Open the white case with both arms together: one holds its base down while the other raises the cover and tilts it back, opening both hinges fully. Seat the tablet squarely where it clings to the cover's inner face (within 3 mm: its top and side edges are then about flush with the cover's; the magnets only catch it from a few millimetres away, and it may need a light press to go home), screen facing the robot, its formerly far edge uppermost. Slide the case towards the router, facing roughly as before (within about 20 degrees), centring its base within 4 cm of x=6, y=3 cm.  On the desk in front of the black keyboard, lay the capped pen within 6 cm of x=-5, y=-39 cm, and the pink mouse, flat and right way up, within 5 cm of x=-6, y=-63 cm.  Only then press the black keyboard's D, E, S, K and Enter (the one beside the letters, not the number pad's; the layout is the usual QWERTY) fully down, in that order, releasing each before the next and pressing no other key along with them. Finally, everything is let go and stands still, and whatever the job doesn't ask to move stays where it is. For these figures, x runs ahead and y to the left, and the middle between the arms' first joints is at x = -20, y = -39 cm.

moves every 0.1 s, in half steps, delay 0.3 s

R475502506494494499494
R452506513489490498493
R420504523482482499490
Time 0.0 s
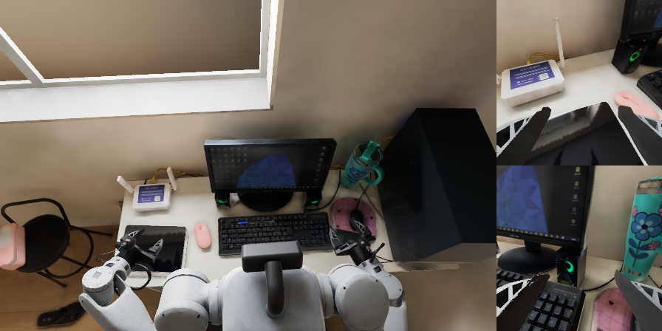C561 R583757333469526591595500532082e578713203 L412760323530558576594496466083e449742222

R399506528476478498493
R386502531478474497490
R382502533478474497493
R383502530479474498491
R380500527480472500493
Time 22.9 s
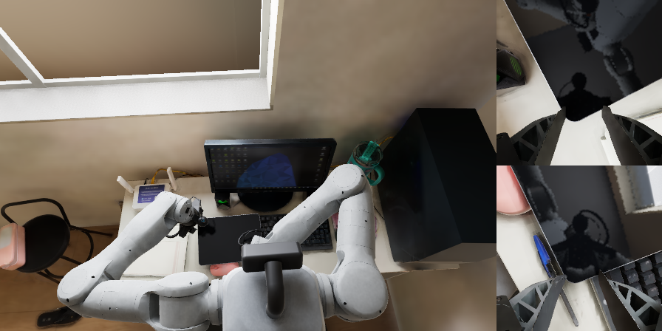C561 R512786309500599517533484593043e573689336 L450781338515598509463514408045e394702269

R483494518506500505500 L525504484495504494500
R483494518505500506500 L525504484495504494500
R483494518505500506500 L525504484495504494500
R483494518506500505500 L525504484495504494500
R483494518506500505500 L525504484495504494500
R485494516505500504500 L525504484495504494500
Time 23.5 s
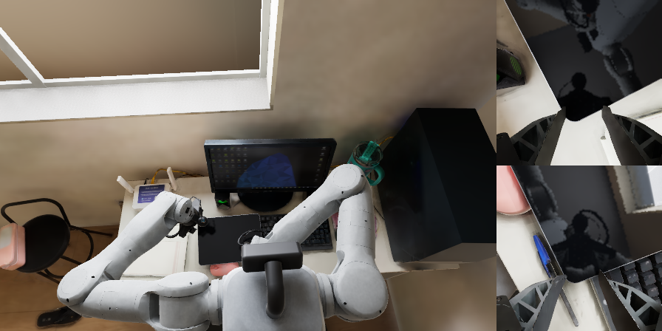C561 R512786309500599517533484593043e573689336 L450781338515598509463514408045e394702269

R485496514 L520504487496502495500
R484498509502500503500 L516504491
R491500504500500503500 L509502496500500497500
R496502498498500501500 L503502500502500499500
R502502496498500501514e490482503 L498502501500500500514
R505500494e490480503 L495500504
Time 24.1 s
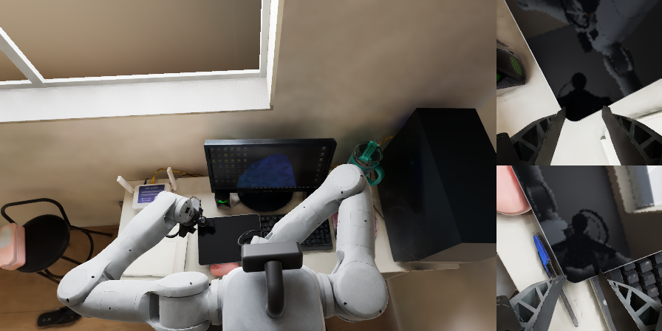C561 R512786309500599517533484593043e573689336 L450780338515598509463514408045e394702269

R509484498 L494484502500498500496
R508472494500498497493 L496468501502498499491
R502466496502498499492 L494464499503500500495
R498468497501498502495 L494468499
R480472513501498504485 L475474494504496502500
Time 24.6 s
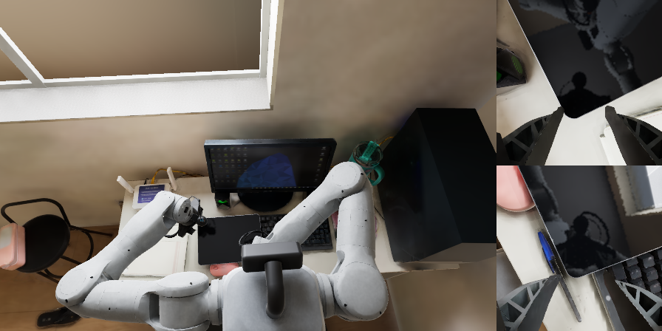C561 R512785307499599516533485593056e572686337 L450780338516598509464514408053e394702269

R462476533500498507486e493470500 L456480491508494501500
R434476552501498512482e490476500 L429490468514488502500
R415474564504496515488 L412494449517484502500
R398482561504496522485 L398510421518482507505
R392490556502494526490 L401520414522478506505
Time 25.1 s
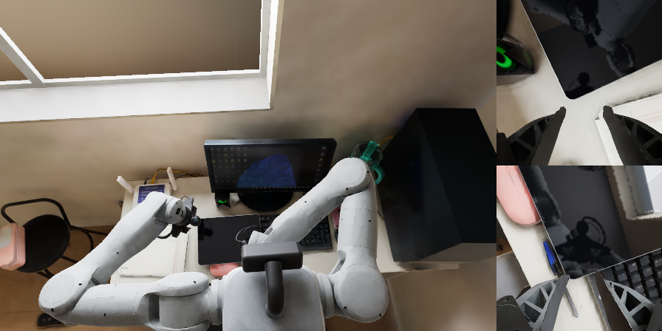C561 R507777310496599515532487594034e572680337 L445771337517597516467521408049e392687263

R392498549501494524488 L408524404521476504505
R393500550501494524492 L412522406524476505500
R391502544499494526494 L436526405524478502500
R391504544501496524500 L460532403520480500500
R387510532501496522496 L496538401517482500500
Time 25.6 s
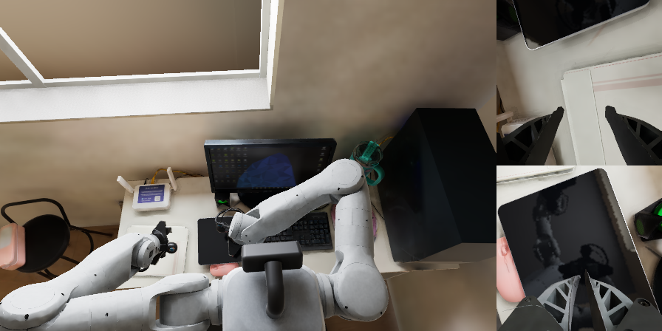C561 R480774324474595517528491595010e567683337 L423774320511590541483543411054e399651250

R387514522500496520500 L518542401516484501500
R385516514500494520500e436550488 L532536423510490497500
R386520511500496517500e431552482 L528528444505494496500
R384522505499498516500 L512516473
R382520506500496517500 L507508490
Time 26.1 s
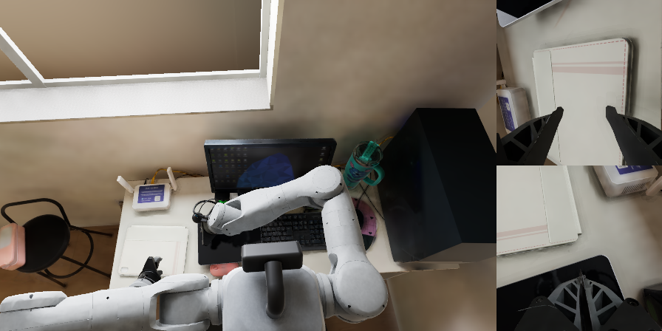C561 R453775332455588515525496597000e557692337 L417780300501580560495560420055e399650249

R389520508501496514500
R396524511501498514500e426544458
R422518509501498512500e446542461
R448514504498500507500
R472504503
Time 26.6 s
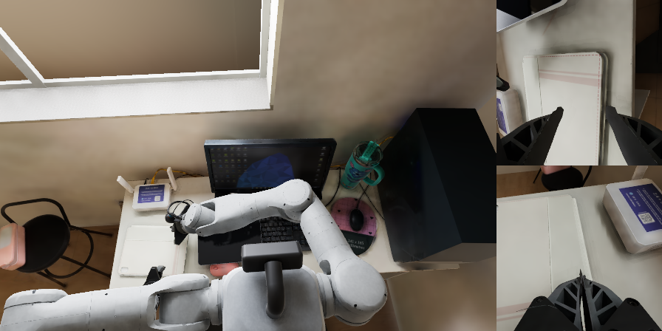C561 R419780334439578513520499598000e536702330 L420784293501579561498561421055e397655250

R492502503
R501504502
hold
hold
hold
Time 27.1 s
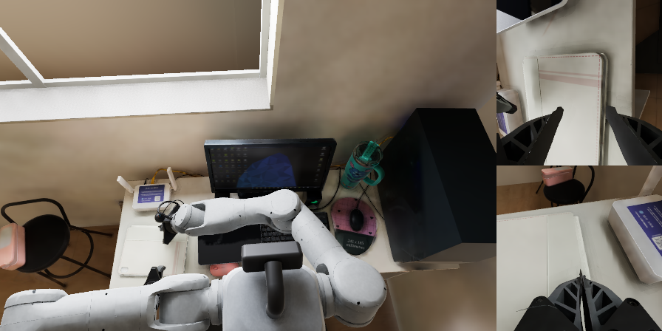C561 R410781335436575513520500598000e528707324 L420784293501579562498562421055e397656250

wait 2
L498508501
L498514504497502500500
L500514513494500499500
L501512522
L504508532494494499500
L506504538492486499500
L512496549494482499500
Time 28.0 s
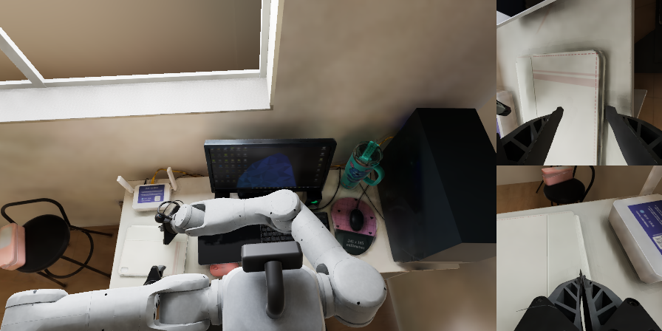C561 R410782335436576513519500598000e528707324 L420786293501580559498559420055e396657251

L514498549494482499500
L512496539496486498500
L508496524496490495500
L491496504
L480494493497500500500
